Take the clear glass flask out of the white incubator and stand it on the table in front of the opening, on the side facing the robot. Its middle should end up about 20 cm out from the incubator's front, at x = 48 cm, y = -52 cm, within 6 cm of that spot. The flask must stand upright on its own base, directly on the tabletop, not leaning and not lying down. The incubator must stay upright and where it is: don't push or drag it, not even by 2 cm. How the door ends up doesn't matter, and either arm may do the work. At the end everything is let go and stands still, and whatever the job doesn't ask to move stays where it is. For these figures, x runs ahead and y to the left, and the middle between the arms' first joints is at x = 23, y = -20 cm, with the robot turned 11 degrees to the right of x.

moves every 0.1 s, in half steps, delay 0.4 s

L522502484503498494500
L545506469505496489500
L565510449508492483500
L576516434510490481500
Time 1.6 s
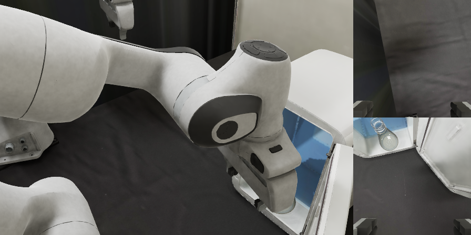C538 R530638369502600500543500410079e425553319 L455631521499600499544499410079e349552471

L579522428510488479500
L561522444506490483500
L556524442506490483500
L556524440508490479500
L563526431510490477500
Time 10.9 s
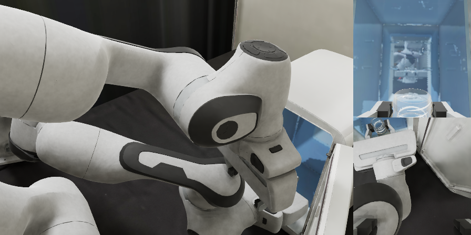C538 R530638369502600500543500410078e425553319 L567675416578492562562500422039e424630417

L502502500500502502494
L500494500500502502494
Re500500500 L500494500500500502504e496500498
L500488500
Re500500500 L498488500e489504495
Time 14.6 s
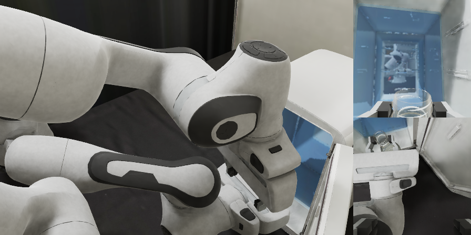C538 R530638369502600500543500410078e425553319 L557672406587492549549502413038e407633409

L419522474498534498500
L419522470498532498500
L418520464500530496500e417526498
L417520458500530496500e420528502
L439516470500524496500
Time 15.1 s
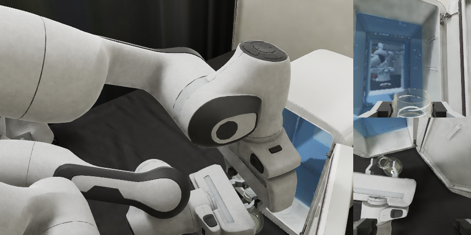C538 R530638369502600500543500410078e425553319 L541674397596494527527501404038e390633406

L445514471500520498500
L453512477500516498500e464490502
L457512476500514498500e470476499
L459512476498512500500
L464518480496508500500
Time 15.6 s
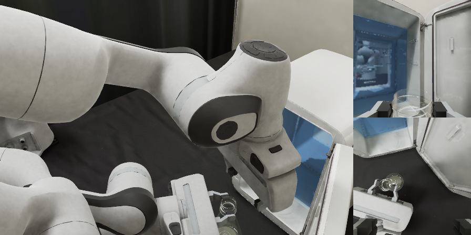C538 R530638369502600501543500410078e425553319 L528677390599494512512501401038e378635405

L468520485496506500500
L473522489e500442496
L475522492e506434495
L477522492496504500500
L483514490494504501500
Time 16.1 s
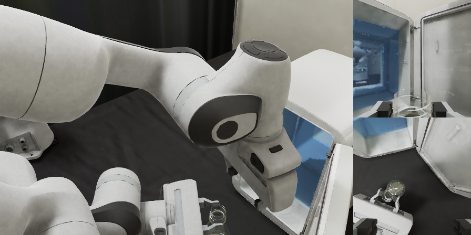C538 R530638369502600500543500410078e425553319 L523678385600494505505502400038e373636406

L489512493494502501500e520436496
L492516497e524438496
L494516497
L495512492494502503500
L495504488494502501500
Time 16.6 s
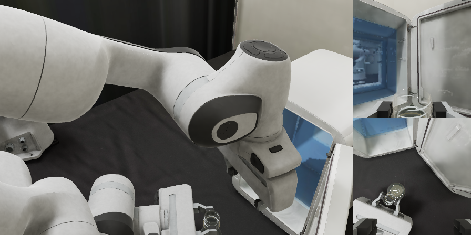C538 R530638369502600500543500410078e425553319 L520681384600493503503503400038e373631405

L495504486494504501500
L495506486
L495506488
L497506488
L499504492
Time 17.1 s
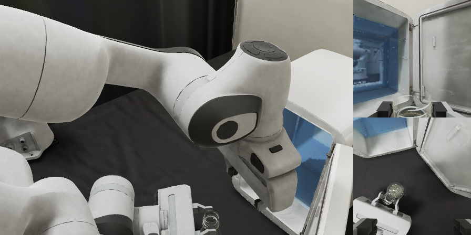C538 R530638369502600500543500410078e425553319 L520682385600493504504502400038e374628405

L499504494
L500504498
hold
hold
hold
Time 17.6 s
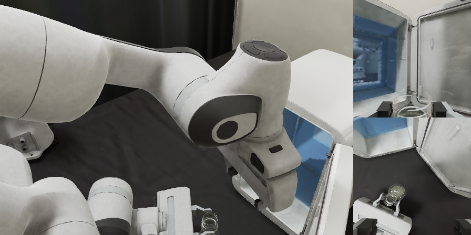C538 R530638369502600500543500410078e425553319 L519683384600493503503500400038e375625405

hold
L500502502502500500540
L500502502502500500540
L500502502502500500530
L502498502502500498509
hold
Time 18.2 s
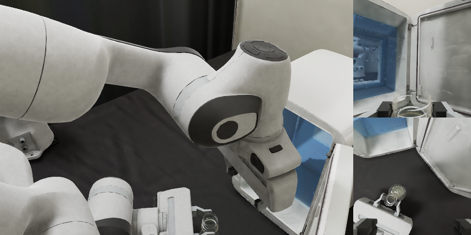C538 R530638369502600500543500410078e425553319 L519683384600494503503499400043e376624405

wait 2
L486486499
L470474499
L438452498
Re500500500 L439454498e437466510
Re500500500 L448464501e442478508
Re500500500 L467478507e458496506
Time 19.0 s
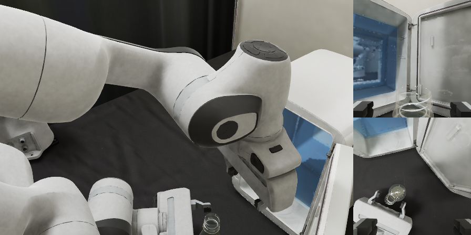C538 R530638369502600500543500410078e425553319 L519683384600494503503500400079e375624405

L451464511498496504500
L459470512499494506500
L465476510499494506500
L473488509499494508500
L483496510499494510500
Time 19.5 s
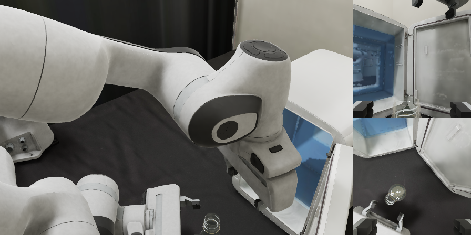C538 R530638369502600500543500410078e425553319 L511677382600491500500501400079e367623406

L489498511499494510500
L491498511499494510500
L491496507499494508500
L490496503499496506500
L492498501
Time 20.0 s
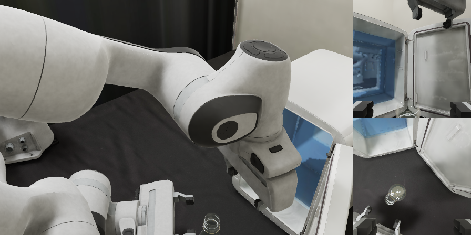C538 R530638369502600500543500410078e425553319 L508675383600490500501501400079e363622407

hold
hold
L502502500
L504504500
L504504498
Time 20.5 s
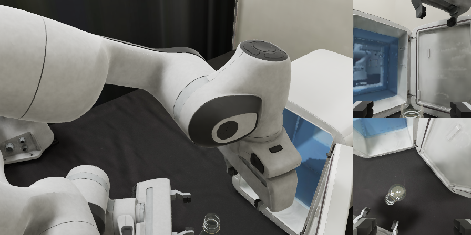C538 R530638369502600500543500410078e425553319 L507674383600494503503500400079e362619407

L504504498
L504504498
L504504498
L504504498
L504504498
L504504498
L504504498
L504502498
L504502498
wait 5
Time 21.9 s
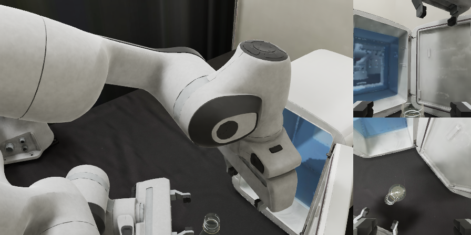C538 R530638369502600500543500410078e425553319 L507674383600494503503501400079e362619407

hold
hold
hold
hold
hold
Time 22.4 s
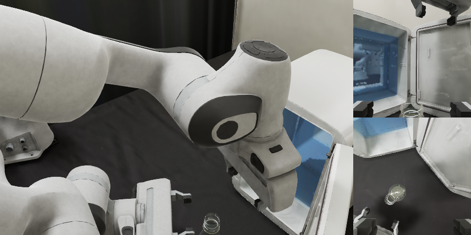C538 R530638369502600500543500410078e425553319 L507674383600494503503501400079e362620407

done
